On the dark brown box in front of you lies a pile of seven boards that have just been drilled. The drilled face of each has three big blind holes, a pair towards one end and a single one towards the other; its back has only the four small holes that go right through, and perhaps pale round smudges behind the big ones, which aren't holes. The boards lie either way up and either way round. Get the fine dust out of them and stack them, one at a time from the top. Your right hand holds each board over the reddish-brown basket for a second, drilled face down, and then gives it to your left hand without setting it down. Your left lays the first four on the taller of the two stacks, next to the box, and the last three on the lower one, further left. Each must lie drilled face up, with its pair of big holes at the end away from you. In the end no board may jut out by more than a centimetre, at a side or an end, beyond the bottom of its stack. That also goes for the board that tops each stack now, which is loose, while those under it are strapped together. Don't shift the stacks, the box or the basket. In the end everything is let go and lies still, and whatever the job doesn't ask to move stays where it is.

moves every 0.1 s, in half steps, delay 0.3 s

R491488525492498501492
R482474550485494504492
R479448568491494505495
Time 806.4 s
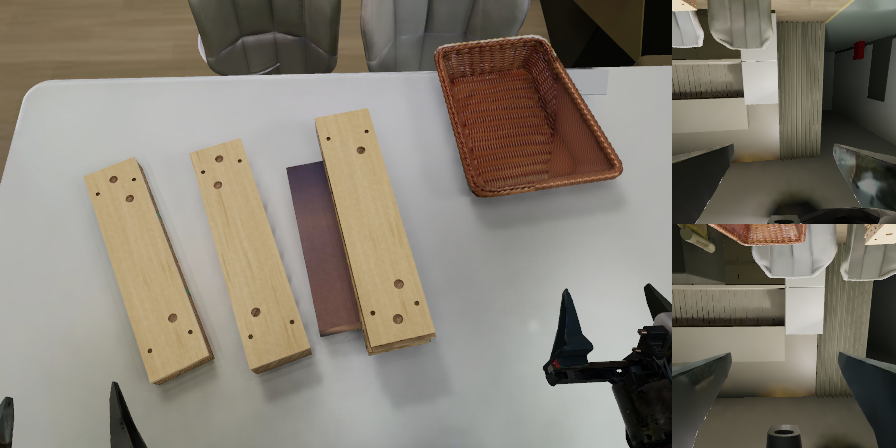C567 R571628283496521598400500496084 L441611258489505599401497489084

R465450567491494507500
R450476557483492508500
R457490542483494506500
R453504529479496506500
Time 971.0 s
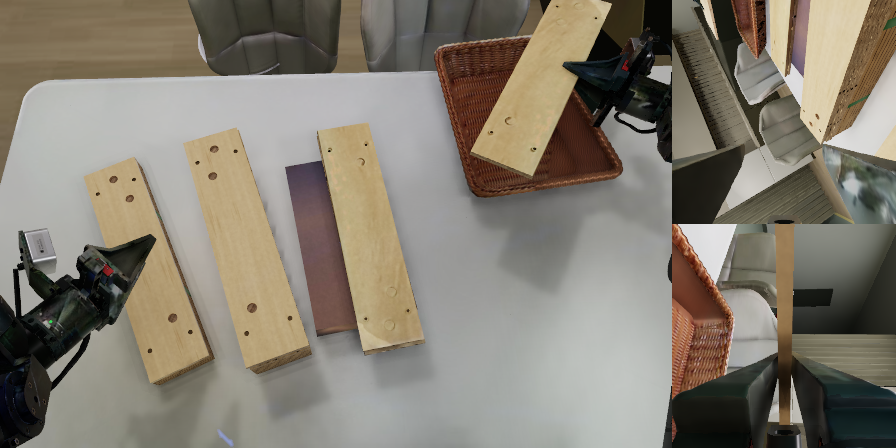C567 R589655379417508555495400507008 L442645302549538578452587488066

R498494500
R498496500
hold
hold
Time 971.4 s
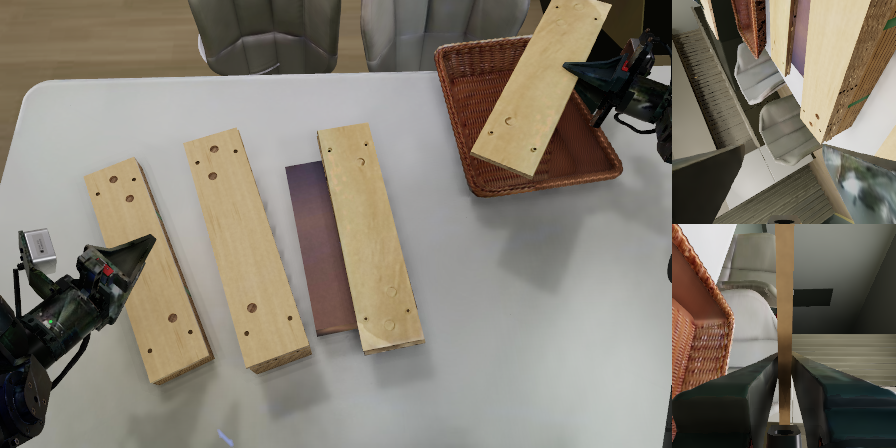C567 R589655379416507555496400507008 L442645302549538578452587488066

hold
hold
hold
hold
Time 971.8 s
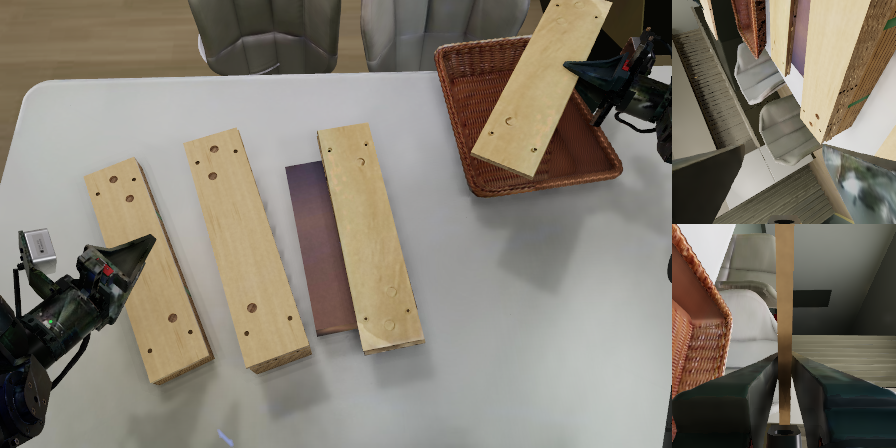C567 R589654379416507554495400506008 L442645302549538578452587488066

hold
hold
hold
hold
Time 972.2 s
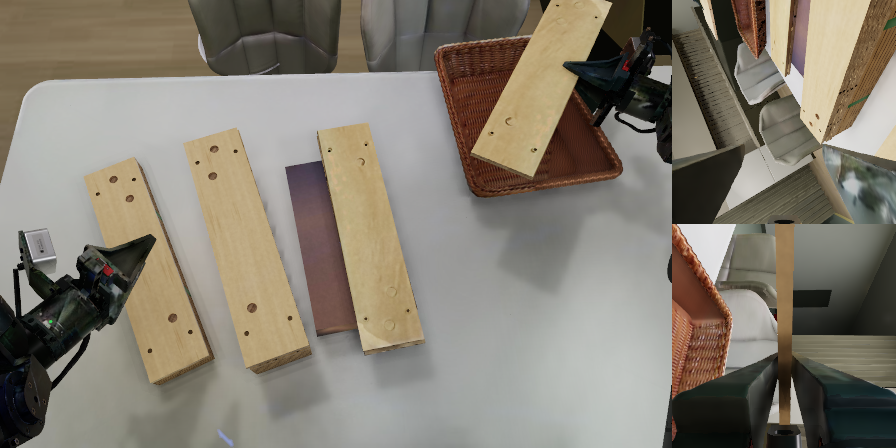C567 R589654379416507554495400506008 L442645302549538578452587488066

hold
hold
hold
hold
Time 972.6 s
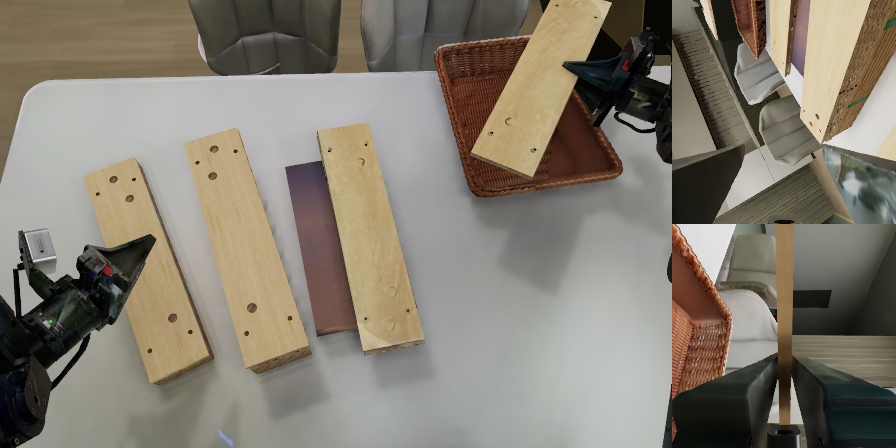C567 R589654379416507554495400506008 L442645302549538578452587488066

hold
R475496487495506493492
R448492474489514489492
R431482472490516483492
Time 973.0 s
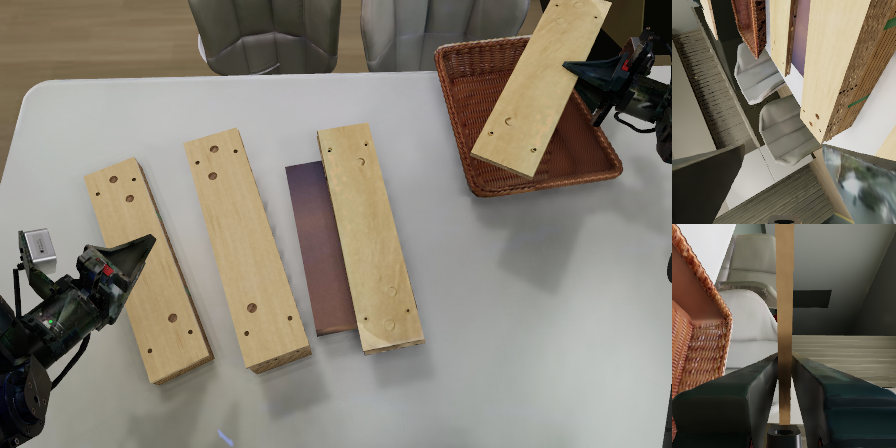C567 R589654379416507554495400506008 L442645302549538578452587488066

R455480489500512486492
R463488488495512487492
R454494479489518487492
R447488472488520485492
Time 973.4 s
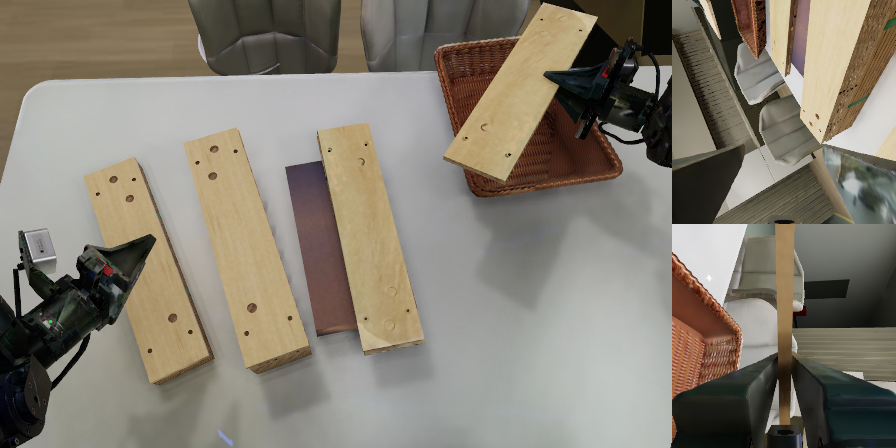C567 R579653374420516558491401514008 L442645302549538578452587488066

R457484487495512487492
R457486487493512489492
R456490479489518487492
R448486474488520485492
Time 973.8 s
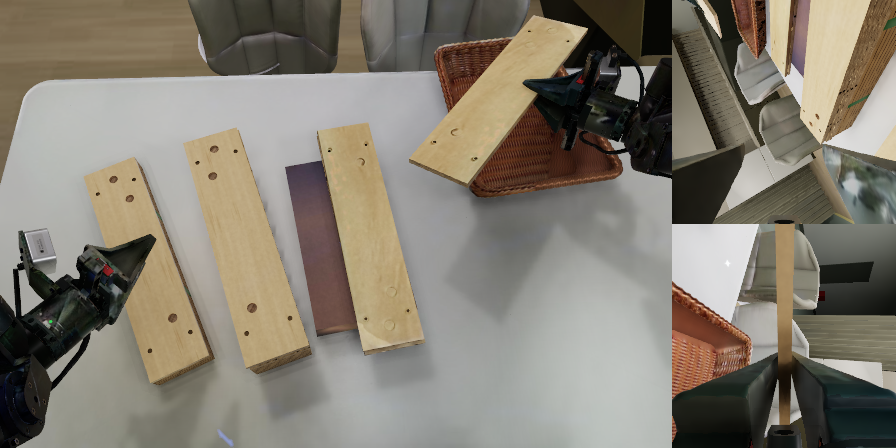C567 R569652368426526562485404523008 L442645302549538578452587488066

R459484488495512489492
R457486485493512489492
R456492477487518487492
R452486475486524484492
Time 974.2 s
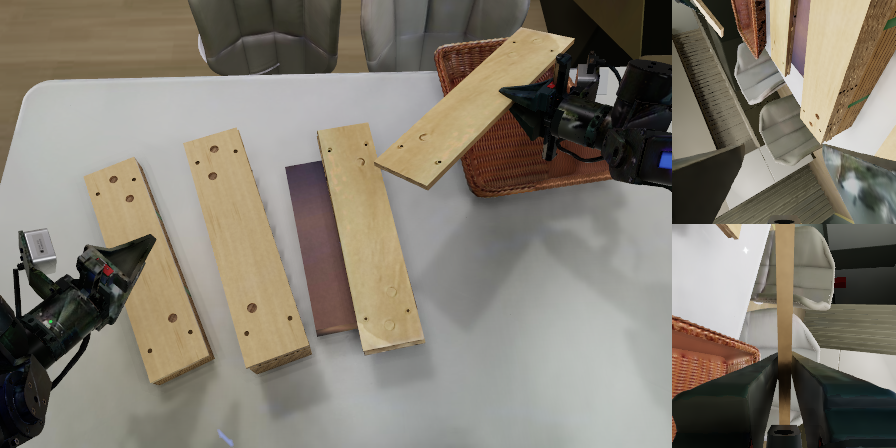C567 R559650364433536565480407531008 L442645302549538578452587488066

R459488486493514489492
R462492484491514491492
R458494477487518489492
R453486473486524484492
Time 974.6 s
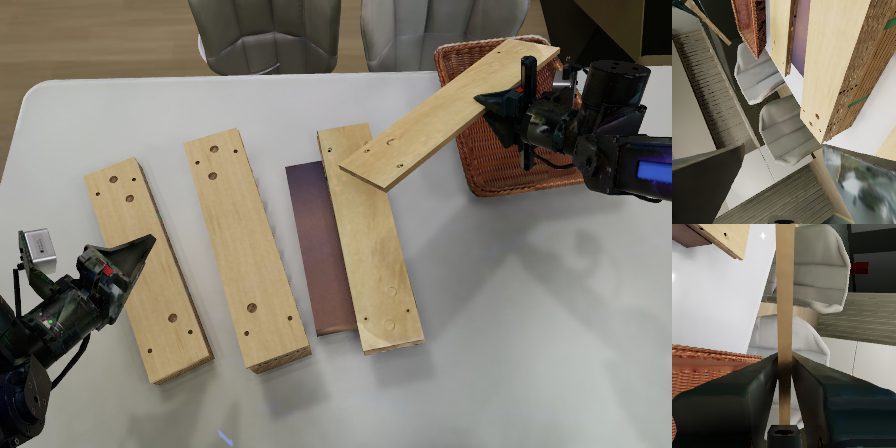C567 R549648359441545567476411539008 L442645302549538578452587488066

R458486481491512489492
R464492482491514489492
R462494478487520487492
R453486473486526484492
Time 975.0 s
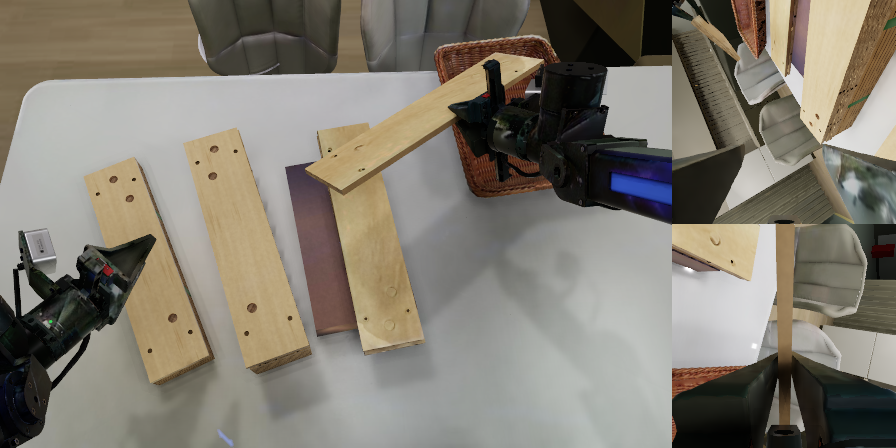C567 R539647353450554567473416547008 L442645302549538578452587488066

R460488480491514491492
R468490482491516489492
R466488482490522485492
R456482479488524483492
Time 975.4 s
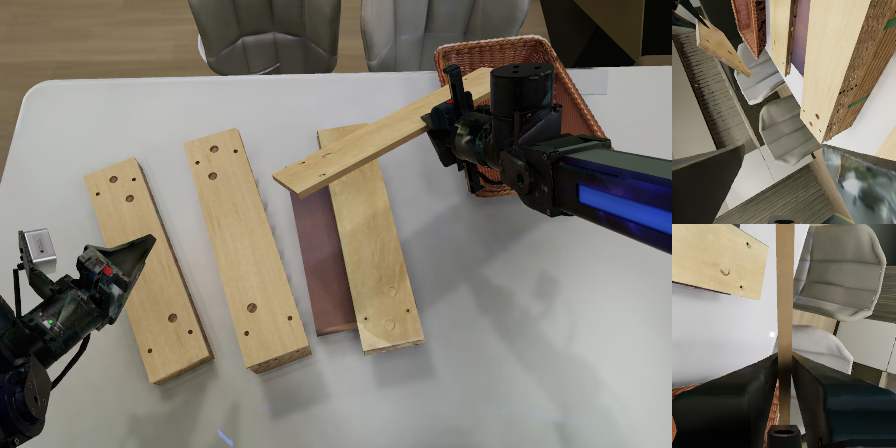C567 R529645348459563566471422556008 L442645302549538578452587488066

R460484482491514491492
R479492486493516491492
R487494489495518489492
R490490495495518487492
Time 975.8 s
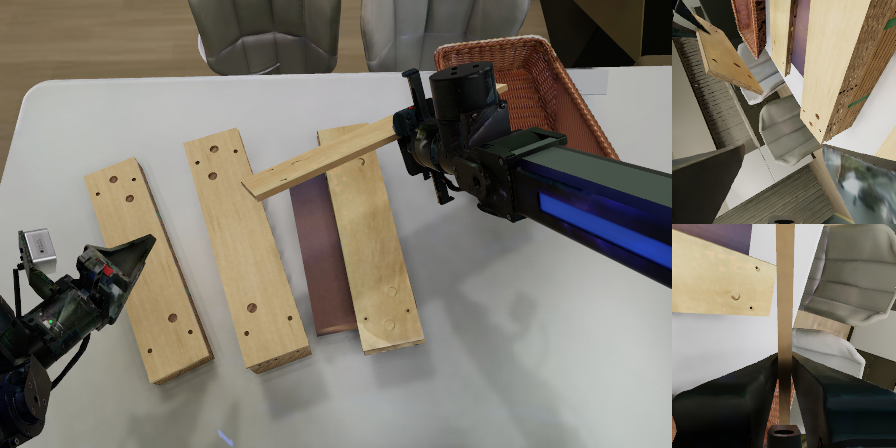C567 R519644343468570564470429564008 L442645302549538578452587488066

R483490492495512491492
R493494493497510492492
R500500496497512490492
R500500498499510492492
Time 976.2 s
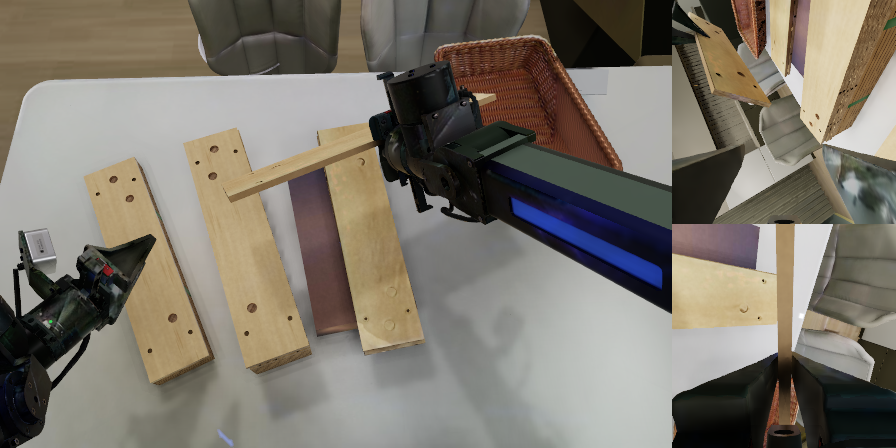C567 R514642340474574562472433569008 L442645302549538578452587488066

R498498500499510492492
R500498498499510492492
R500496498499510492492
R506498501501508492492
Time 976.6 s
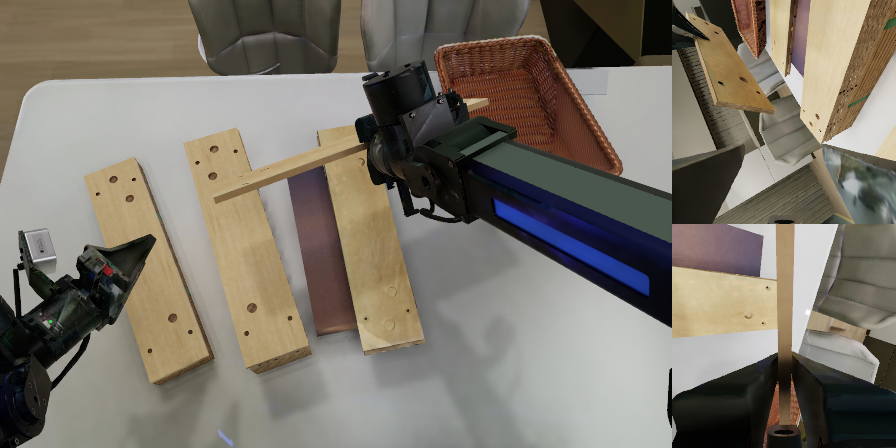C567 R511642338478576560472436571008 L442645302549538578452587488066

R510500505501508494492
R513500507503506494492
R513500507503506494492
R513498507503506494492
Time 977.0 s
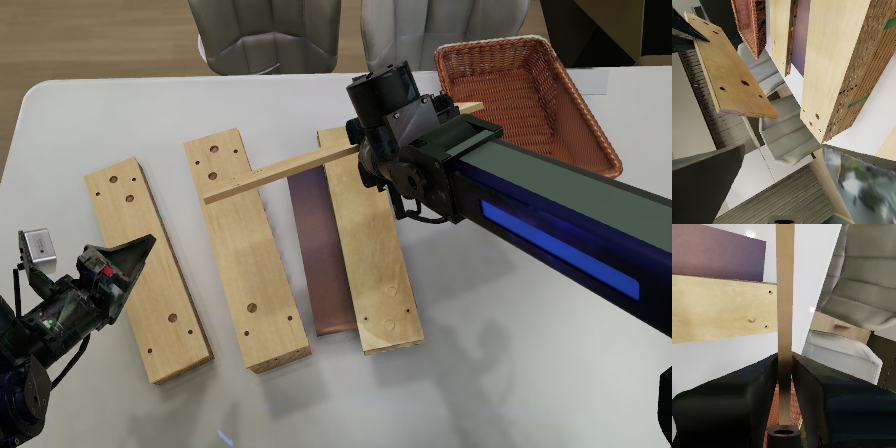C567 R509642337480578559473437573008 L442645302549538578452587488066

R513498507503506494492
R512498505502504496492
R508500503
R504500502
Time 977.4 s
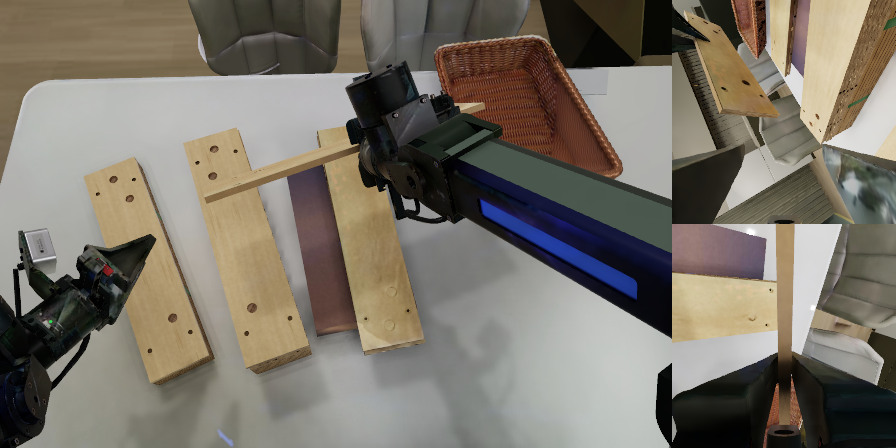C567 R510642337481578560473437573008 L442645302549538578452587488066

hold
hold
hold
L526484503503504506469
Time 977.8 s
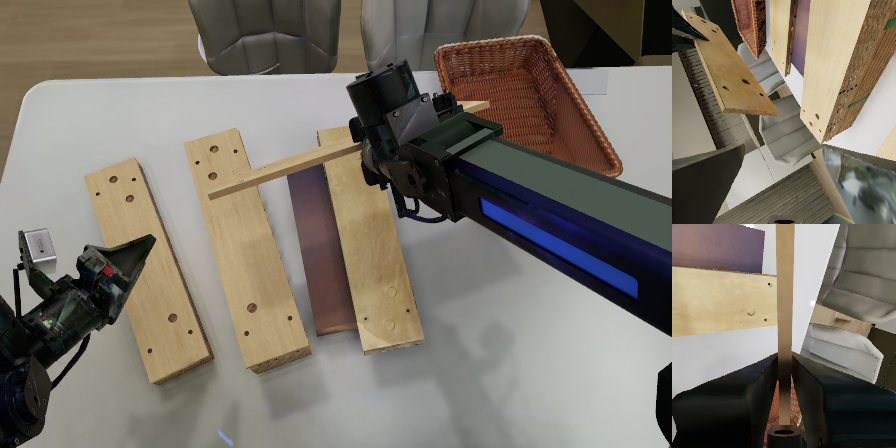C567 R511642338483578561473437573008 L442645302549538578452587488066

L551470508507508513469
L560468506506508515480
L558472504504506515500
L558472504504506517500
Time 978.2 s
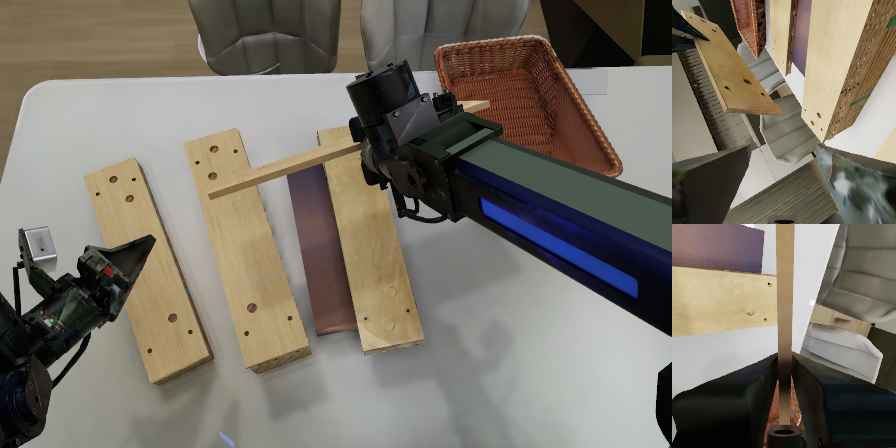C567 R511642338483578561473437573008 L444643303549538578450586490046

L554474506504506515500
L556474506504506515500
L557472508506506517500
L553470508506508515500
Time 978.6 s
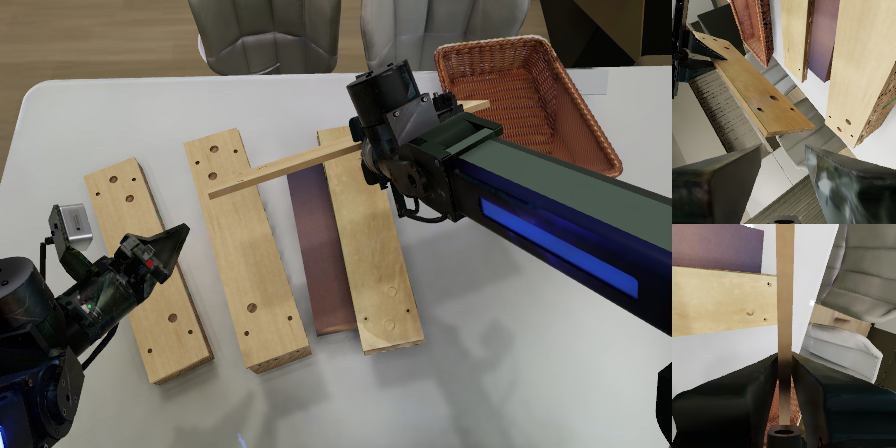C567 R511642338483577561473437573008 L456636304550539577442581497035

L530484505523526545500
L506498501540542577500
L498502500554556596500
L500502498558562601500
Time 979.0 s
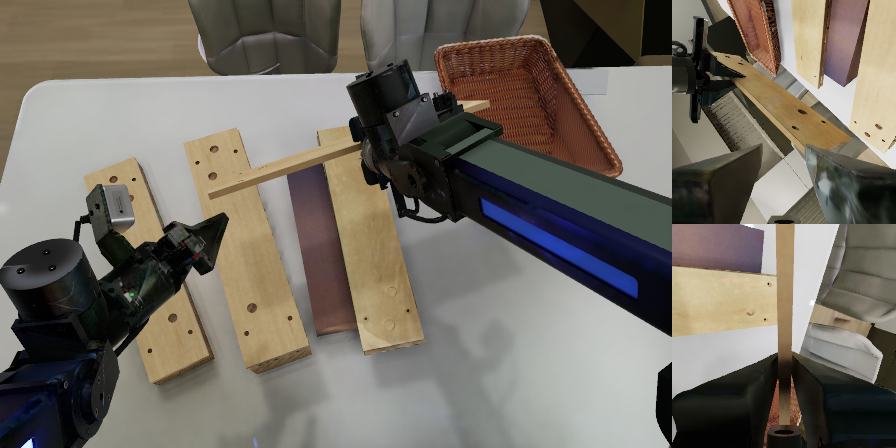C567 R511642338483577561473437573008 L467631305551540576433574505035

L502502498559566601500
L502500498558566601500
L502500496558570599500
L502502496558570597500
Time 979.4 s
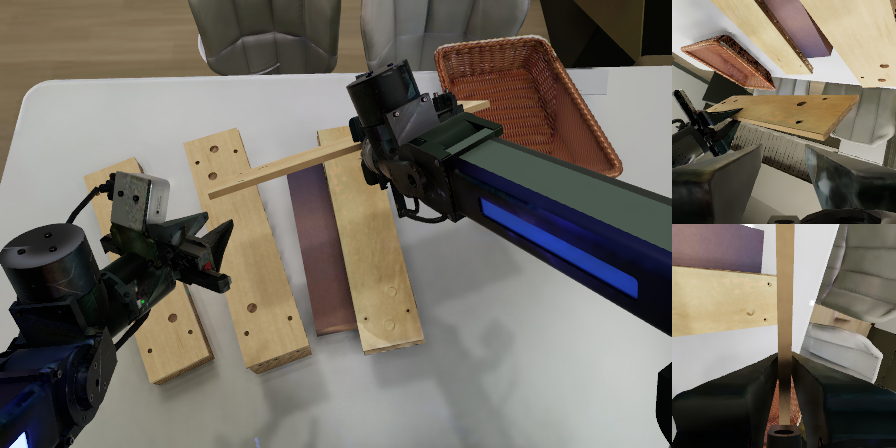C567 R511642338483577561473437573008 L467631306552546573414522547035

L527504513541552569500
L551504534522532541500
L549504531510516517500
L547506531505510513500
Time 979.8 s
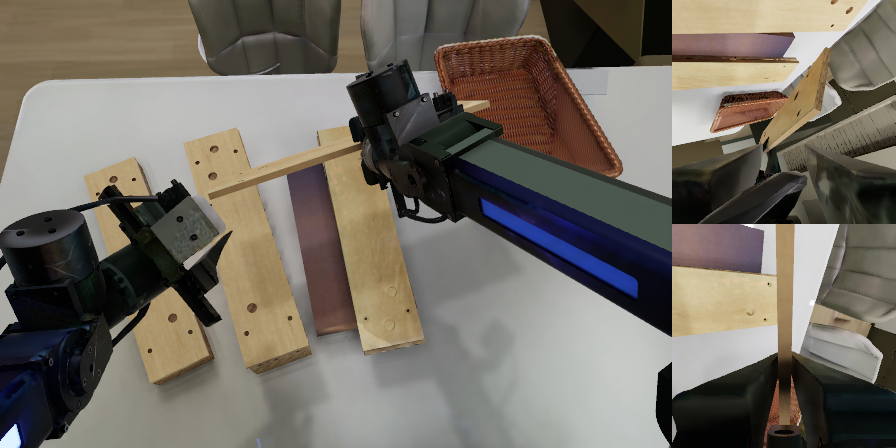C567 R511642338483577561473437573008 L467631306552552568447457573035

L550504538507510513500
L547502533505510511500
L547506531505510511500
L550506538504510515500
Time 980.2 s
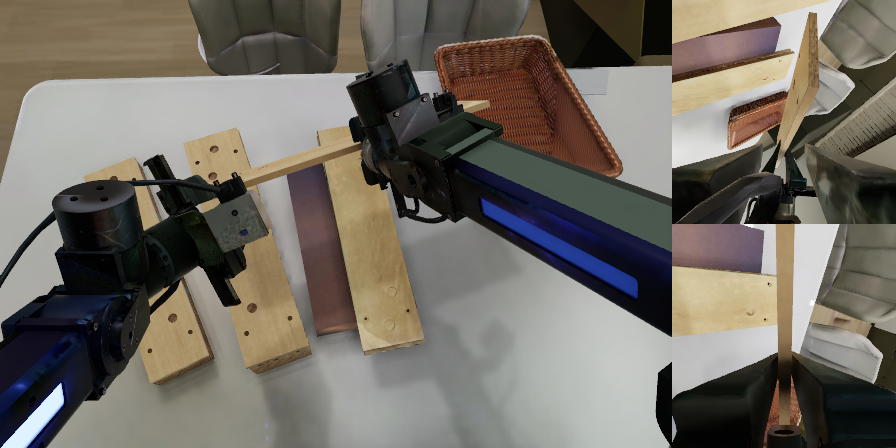C567 R511642338483577561473437573008 L476632313552554567464443574035

L545504531505508513500
L537518528501506506500
L527530529
L525530529
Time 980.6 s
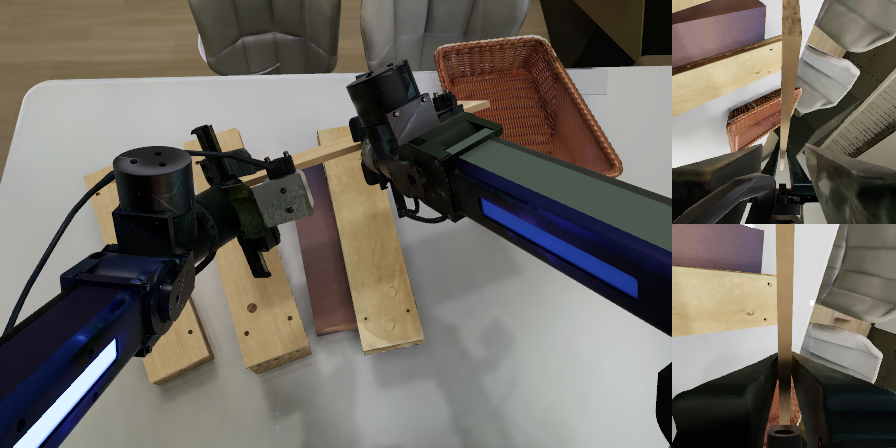C567 R511642338483577561473437573008 L485632320552555566474437573035

L518514518
L514510516
L516512516
L514514516
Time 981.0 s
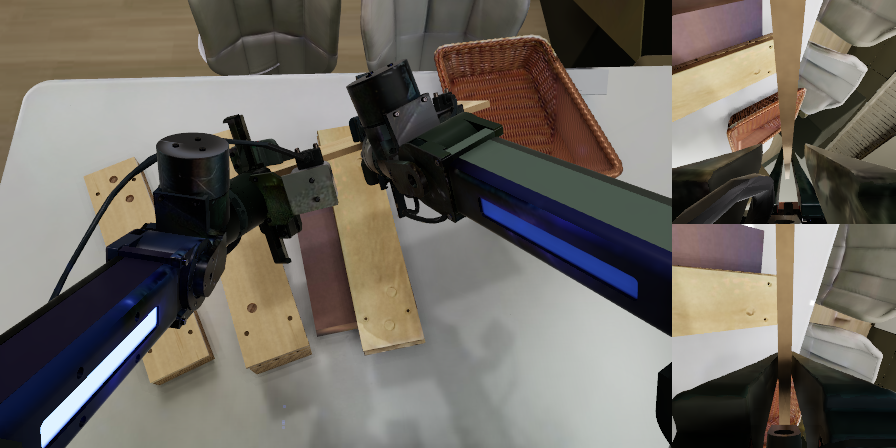C567 R511642338483577561473437573008 L490637326552556565477436573035

L513512511
L513508511
L511508511
L511508509
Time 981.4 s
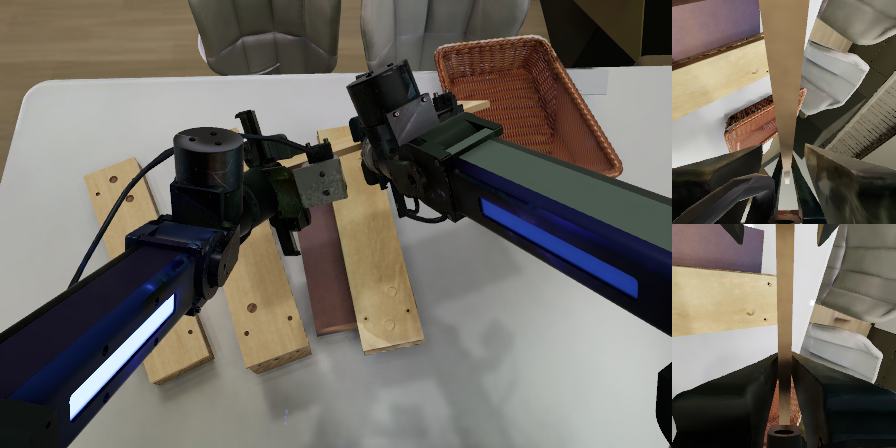C567 R511642338483577561473437573008 L493639328552556565477436573035

L511510509
L510508505
L506504503
L504500500
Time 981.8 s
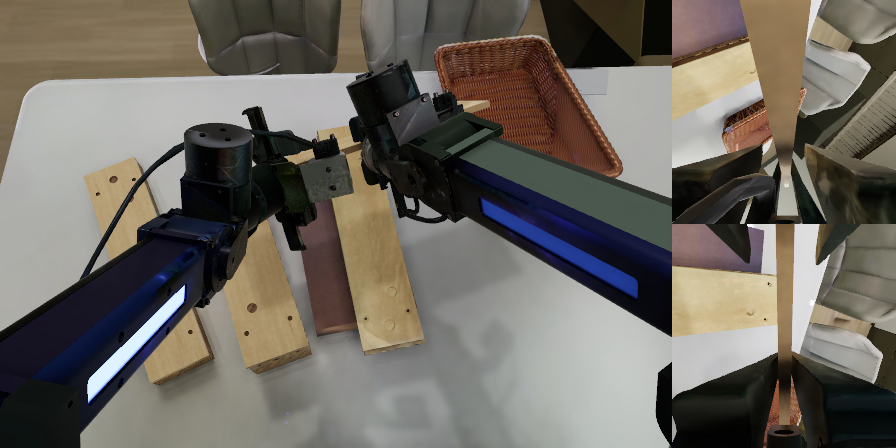C567 R511642338483577561473437573008 L494640331552555565477436573035

hold
hold
hold
L502502498
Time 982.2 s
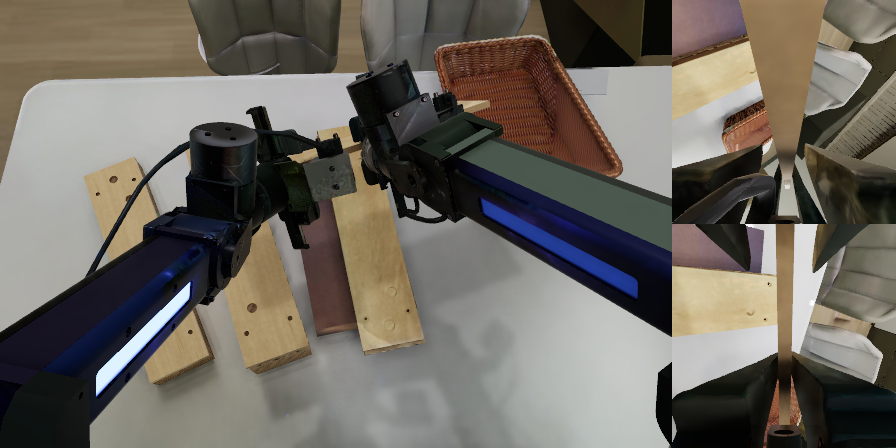C567 R511642338483577561473437573008 L495641331552555565477436573035

L502502498
hold
hold
L502502498498500500465
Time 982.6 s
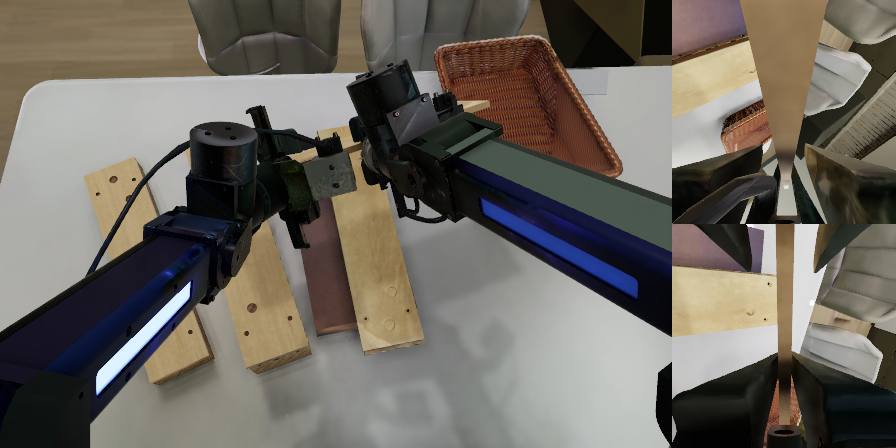C567 R511642338483577561473437573008 L495641331552555565476436573035

L502502498498500500465
L500500500500500500479
L500502498500500500493
L502502498500502500493
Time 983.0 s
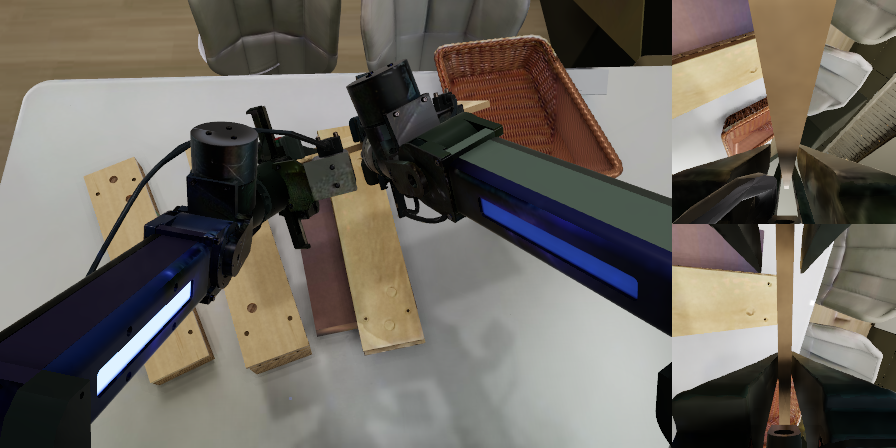C567 R511642338483578561473437573008 L495641331552556565476437573015

L500502498500502500493
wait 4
R500500500500500500540
R500500500500500500540
R500502498498500498540
R502504496496500498540 L499488508
R505508492496500498526 L501484510506498499493
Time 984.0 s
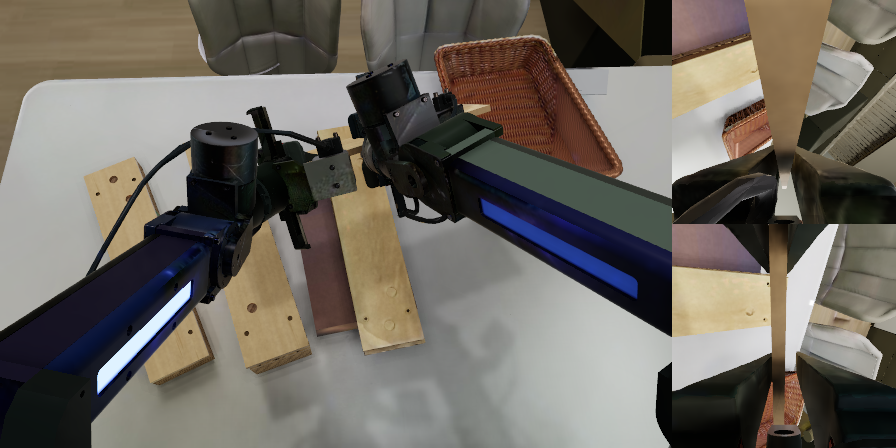C567 R511641338483577561473436572026 L495642330552556564477437574008

R503508492496500498512 L501484510506498499493
R503506494 L499486508
L499490506
L500494504
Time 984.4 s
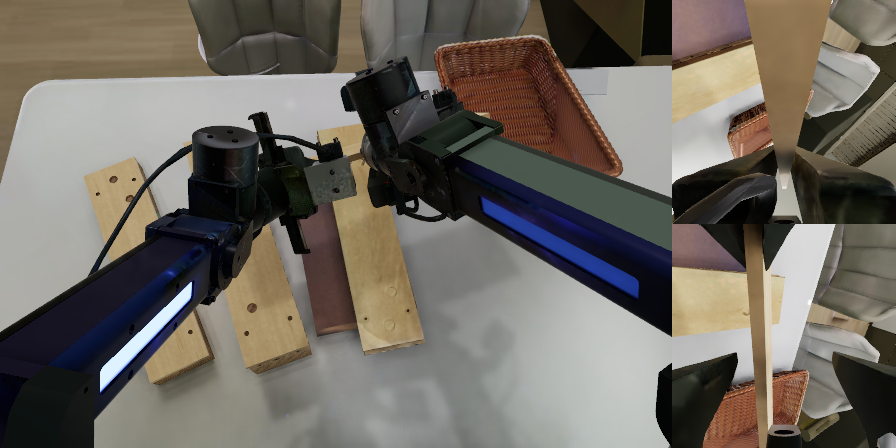C567 R511641339483577561473436572075 L495643330553557563477438575008

R501488490
R504476480
R508456465 L475512503
R511444455 L453526505
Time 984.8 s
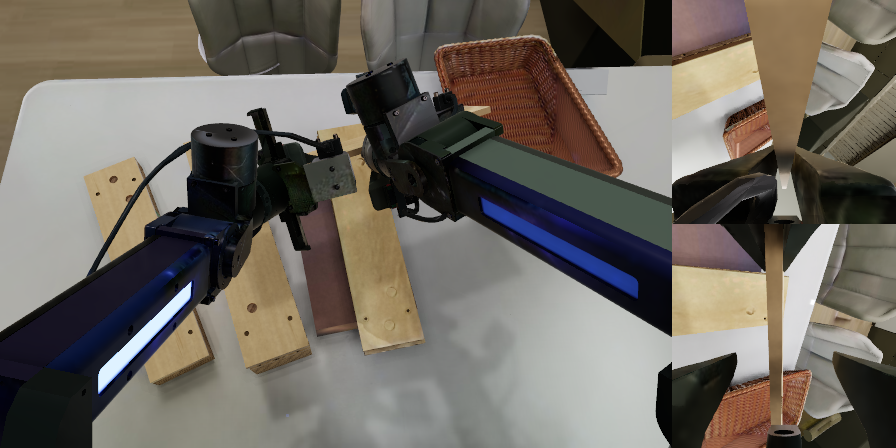C567 R511641338483578561473437573075 L495641331552556564476437574008

R510460467 L455526503
R479484476490494503500 L449522484492494495493
R450504477479488508500 L445508468489490487493
R433506473475484511500 L442500462490488483493
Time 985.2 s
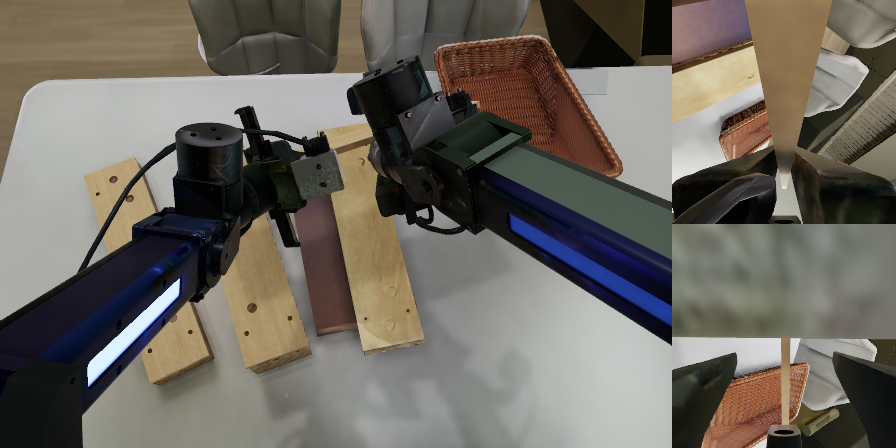C567 R512633332483577561473437573075 L490642332552555566475436573008

R456508479487462495500 L431494466490484481493
R483508486498440478500 L433492465490486481493
R497504494505424468500 L436494461488488481493
R498502498505446476500 L461498472491492487493
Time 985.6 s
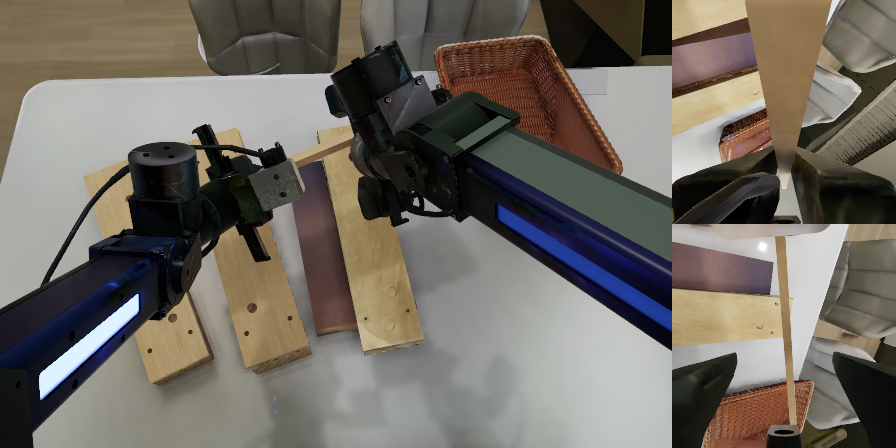C567 R505632329476582552469443576075 L479644328550555567465442573008

R496504496506444479500 L461498470492492485493
R496504496511432475500 L450498462492490483493
R496502498513420471500 L436496459490488481493
R496502498508444481500 L453498473493490487493
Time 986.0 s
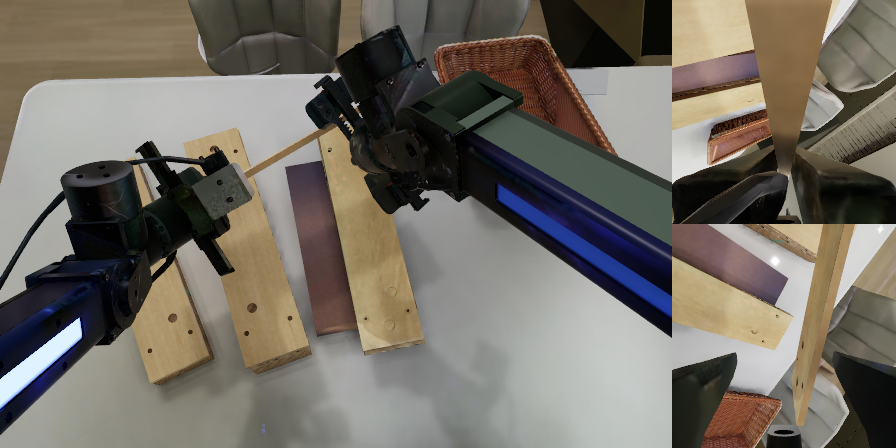C567 R504632328471585544437449558075 L467641323548554569453449572008

R485530492494466497500 L488502483483478468493
R475558489481478508500 L509506489474462447493
R471570489477482512500 L509504493471454436493
R469568489476482514500 L502502498471448434493
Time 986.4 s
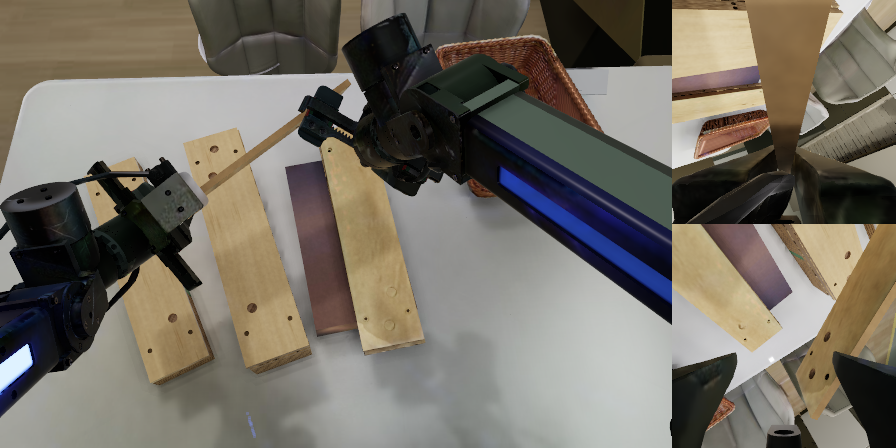C567 R503633328467587536414456527075 L457640318546552572439459568008

R467566488476482516500 L498500500471444431493
R471564489476484516500 L498502500475448433493
R471566487487478511500 L498500498475450431493
R469566489497470508500 L496500500478448427493
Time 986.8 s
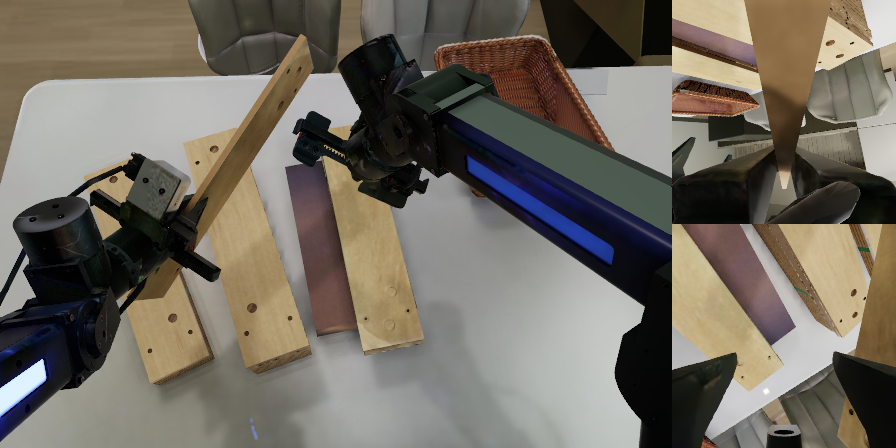C567 R498647326459589519415455526075 L459641317543547577412500548008

R467562490503468506500 L496504500477452431493
R469556493510470503500 L475522491485464450493
R472550495514472503500 L454542481490476467493
R476550497516472502500 L438554475492482477493
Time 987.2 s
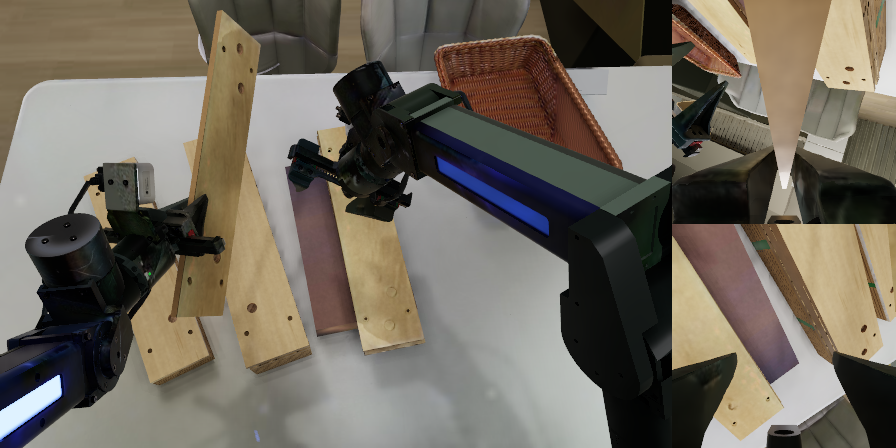C567 R495659324454589508413454518075 L459640317537542583410539521008

R484536498510480501500 L458536483498490486493
R488530499510480501500 L464532484499494488493
R490530499512478501500 L458538481500492484493
R490538497514474500500 L444552474496488481493
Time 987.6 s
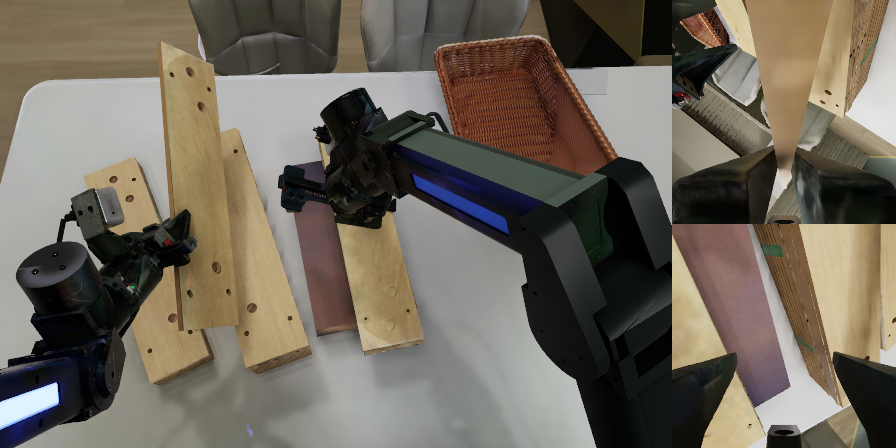C567 R491668323453588507412453502075 L451647314532541585419559502008

R490528495510480501500 L460538480495490487493
R492524497506488501500 L464534480497494488493
R494524501502494502500 L460540478500494484493
R496530500 L447552472496490479493
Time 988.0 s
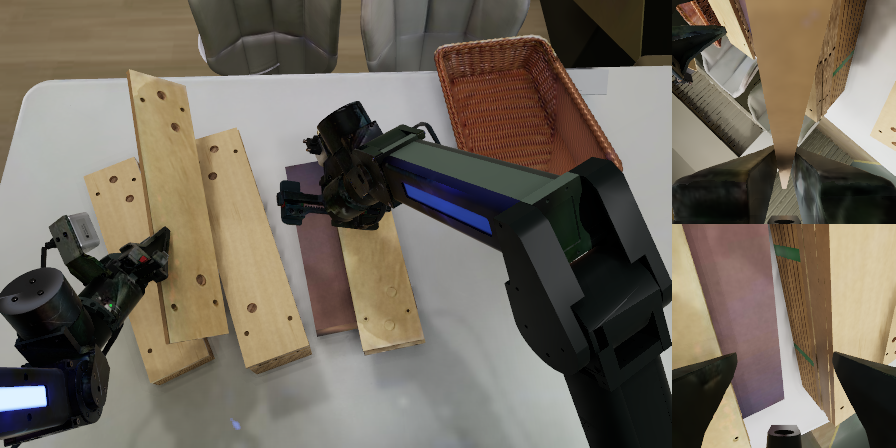C567 R490674322453588506412454488075 L442655312530539587426567496008

R496522500 L460534482497490488493
R496508502 L464530484500492486493
R496502502 L460538482500492484493
R496502500 L452550475496490479493
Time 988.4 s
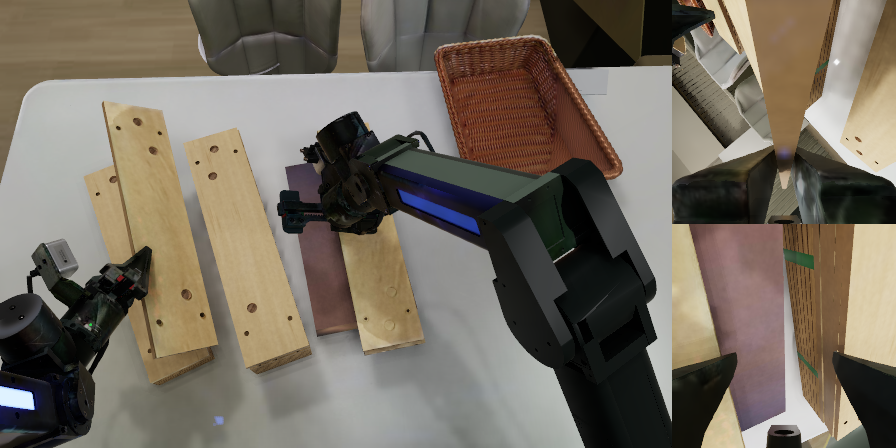C567 R490678322453588506412454485075 L434663308529538588434575489008

R496502500 L466534482497492488493
L481528488500496486493
L487528491500496484493
L485536486496494483493
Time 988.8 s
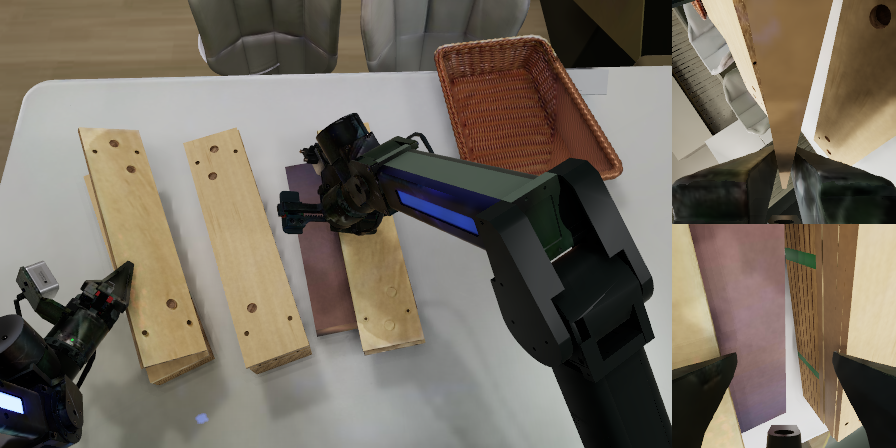C567 R490679322453588506412454484075 L426670305527537589444581484008

L485530486496492485493
L495516489499496492493
L501514492
L503516494
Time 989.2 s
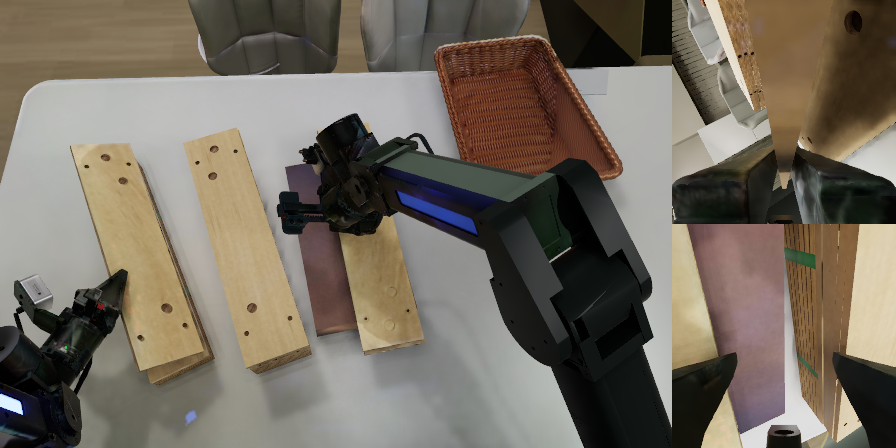C567 R489679322452588506413454484075 L423675304526535590453586480008

L503520492
L503520492
L503520492
L503520492
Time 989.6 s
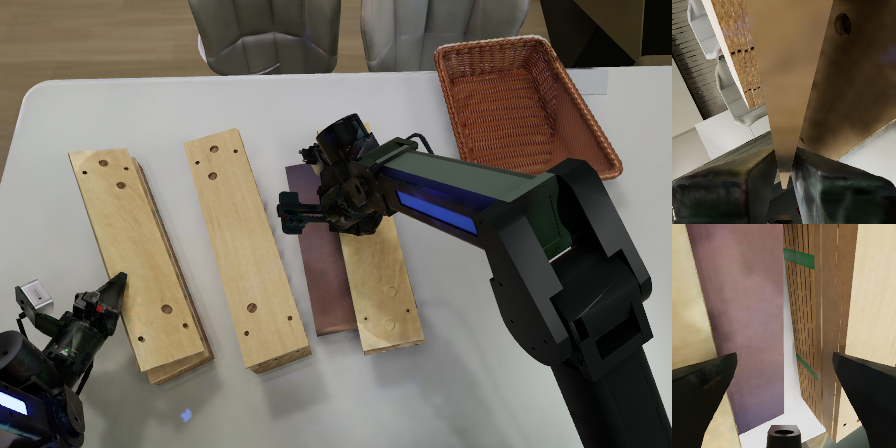C567 R489679322452588506413453484075 L422677304526534590455587480008

L503514492
L503508494
L503504494
L503504492
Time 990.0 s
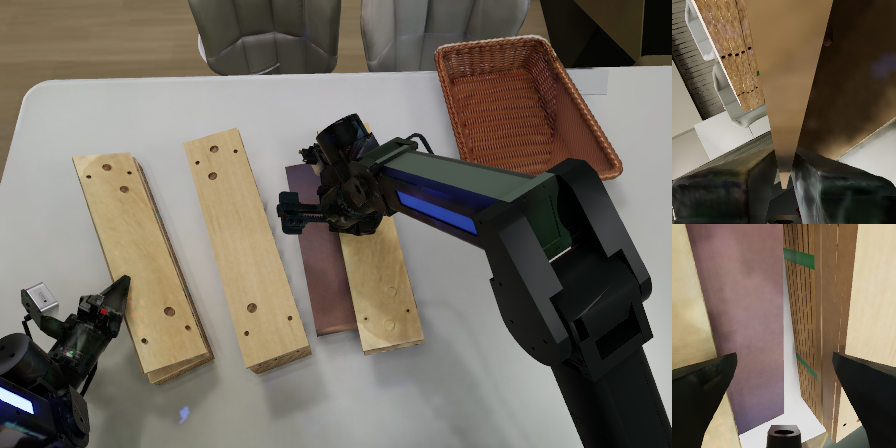C567 R489679322452588506413453484075 L422681304526534590456587480008

L503506492
L503506492
L503504492
L503502494
hold
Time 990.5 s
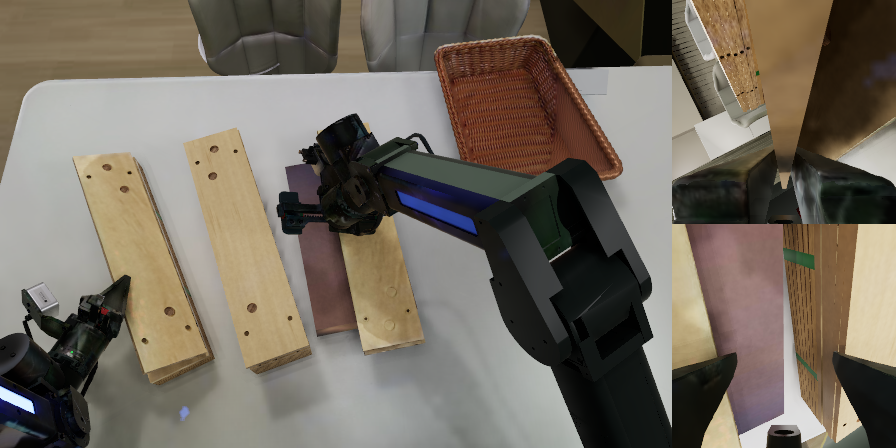C567 R489679322452588506413453484075 L422681304526534590456587480008

hold
hold
R504504500 L500508500500500500540
R506510501 L500514500500500500540
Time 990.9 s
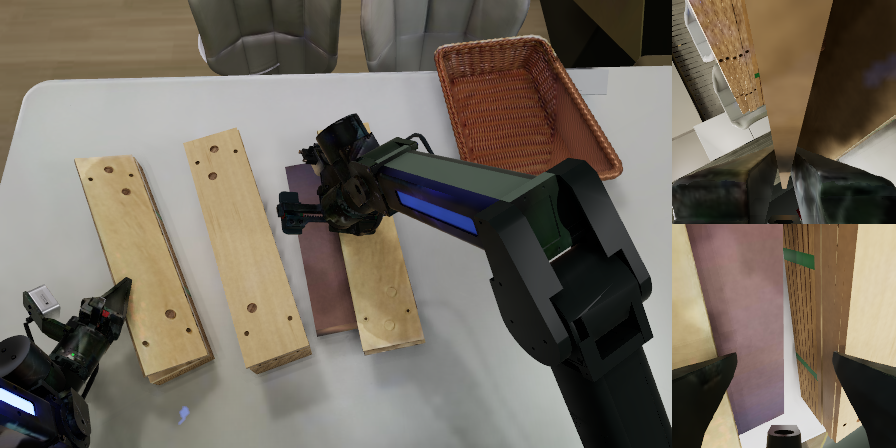C567 R489679322452588506413453484075 L422681303526534590455587480008

R520508502 L498514500498500500540
R532506503 L498510498498498500530
R540502506 L500510500491498513516
R546502507 L500514500481496528507
